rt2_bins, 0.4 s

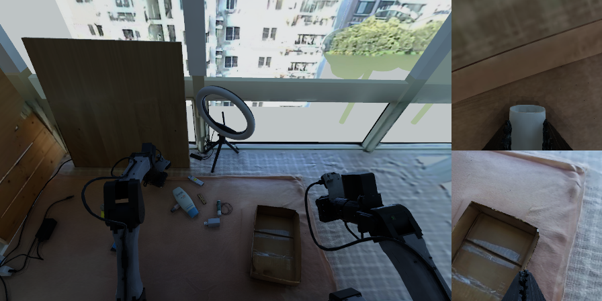R 262 -254 278, 60 15 -78, 22 -98 -2, 2. L 520 335 15, 22 -9 -97, -37 -93 1, 22. Camera -89 73 902, 68 -4 -73, -3 -100 3

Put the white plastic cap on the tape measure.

0 128 128 128 128 128 128 249 125 130 174 128 128 128 209
